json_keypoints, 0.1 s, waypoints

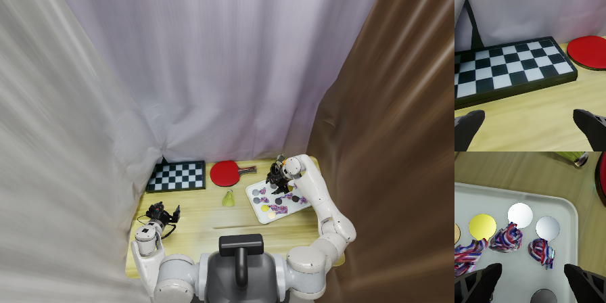R 448 -209 100, -1 38 -92, 92 37 14, 59. L 357 301 151, 79 -23 -57, -28 -96 0, 82. Camera -107 40 1319, 54 -2 -84, -6 -100 -1
{"right": {"points": [448.9, -255.2, 211.1, 411.2, -224.0, 94.5, 484.0, -194.5, 105.9]}, "left": {"points": [262.9, 327.8, 220.2, 343.1, 251.4, 151.3, 371.5, 349.8, 151.3]}}

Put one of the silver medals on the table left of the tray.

{"right": {"points": [483.9, -224.7, 210.6, 438.9, -219.6, 93.0, 498.0, -171.2, 97.4]}}
